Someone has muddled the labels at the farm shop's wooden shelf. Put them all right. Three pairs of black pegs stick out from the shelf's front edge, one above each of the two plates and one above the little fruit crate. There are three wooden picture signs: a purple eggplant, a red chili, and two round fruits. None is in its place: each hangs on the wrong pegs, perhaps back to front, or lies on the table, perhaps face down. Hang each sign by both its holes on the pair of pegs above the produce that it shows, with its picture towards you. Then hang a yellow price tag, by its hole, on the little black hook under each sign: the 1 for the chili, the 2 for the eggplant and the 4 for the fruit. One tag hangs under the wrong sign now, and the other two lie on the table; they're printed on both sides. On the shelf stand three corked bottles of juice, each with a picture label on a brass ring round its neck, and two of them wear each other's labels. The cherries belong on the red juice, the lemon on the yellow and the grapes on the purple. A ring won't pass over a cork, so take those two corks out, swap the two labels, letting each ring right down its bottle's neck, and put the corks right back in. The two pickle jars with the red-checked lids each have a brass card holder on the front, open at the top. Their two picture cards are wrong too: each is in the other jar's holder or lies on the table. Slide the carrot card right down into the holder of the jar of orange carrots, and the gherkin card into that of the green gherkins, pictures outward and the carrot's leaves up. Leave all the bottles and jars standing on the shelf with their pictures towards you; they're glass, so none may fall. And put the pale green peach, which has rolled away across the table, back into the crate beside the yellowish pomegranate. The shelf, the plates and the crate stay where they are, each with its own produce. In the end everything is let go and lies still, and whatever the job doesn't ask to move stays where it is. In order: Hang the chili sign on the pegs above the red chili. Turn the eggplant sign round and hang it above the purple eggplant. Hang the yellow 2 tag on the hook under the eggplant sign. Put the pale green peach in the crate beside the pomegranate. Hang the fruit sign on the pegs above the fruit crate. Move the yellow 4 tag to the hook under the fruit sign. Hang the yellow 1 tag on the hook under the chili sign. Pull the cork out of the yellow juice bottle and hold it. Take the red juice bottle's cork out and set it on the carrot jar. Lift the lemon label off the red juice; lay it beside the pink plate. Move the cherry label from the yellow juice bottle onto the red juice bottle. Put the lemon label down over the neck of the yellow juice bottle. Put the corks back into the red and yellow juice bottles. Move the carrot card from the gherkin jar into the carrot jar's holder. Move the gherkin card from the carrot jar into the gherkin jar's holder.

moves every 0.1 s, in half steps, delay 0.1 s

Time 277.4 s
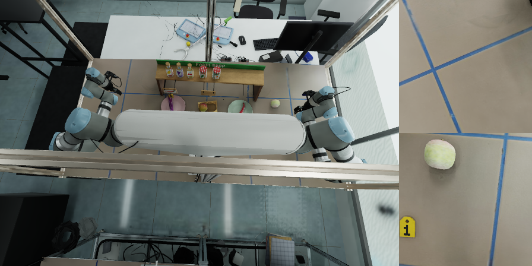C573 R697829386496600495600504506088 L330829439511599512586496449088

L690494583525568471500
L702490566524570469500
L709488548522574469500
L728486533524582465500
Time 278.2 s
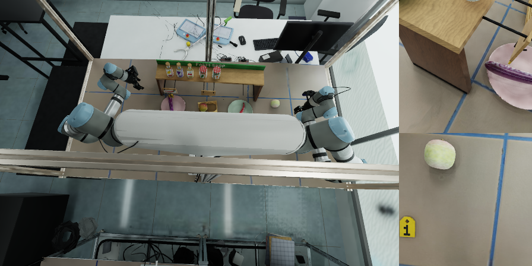C573 R697829386496600495600504506088 L384826451548587512533495406088

L674484455518574469500
L644486453517564473500
L614488456513552479500
L580492466509538486500
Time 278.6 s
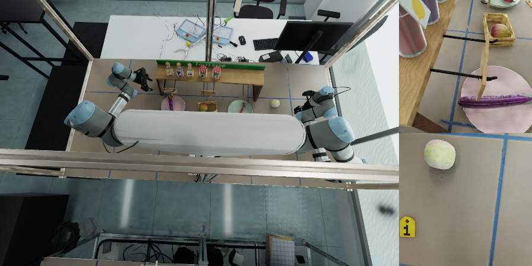C573 R697829386496600495600504506088 L404824446561579502503500400088

L551494477505524490500
L529498487504514494500
L516498493502508496500
L508500496
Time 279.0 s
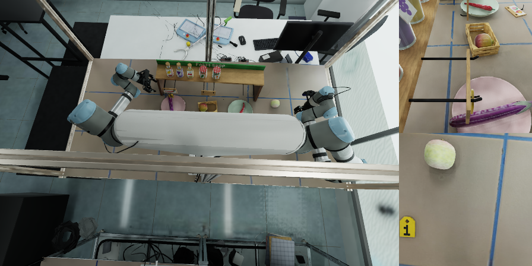C573 R697829386496600495600504506088 L410823444564577498494502400088

L506500498
hold
hold
hold
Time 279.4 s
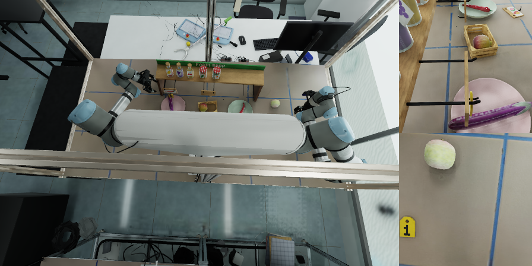C573 R697829386496600495600504506088 L410823443564576497493503400088

hold
hold
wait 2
L506510502500498502460
L512518503500498502460
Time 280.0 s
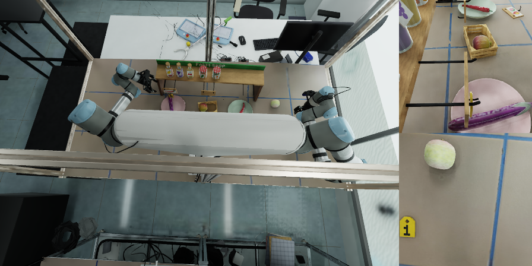C573 R697829386496600495600504506088 L410823443564576497492503400088

L520526505500498502460
L526532505
L528534505500500500460
L528538505500500500469
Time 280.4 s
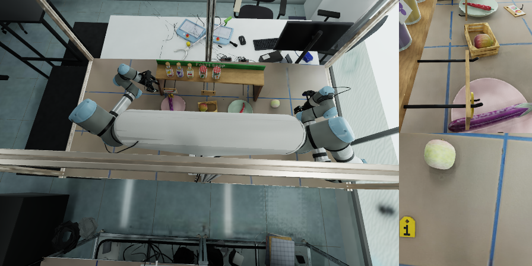C573 R697829386496600495600504506088 L413826444564577497493502400047

L530538505500500500482
L530538505500500500482
L530538505500500500490
L530538505
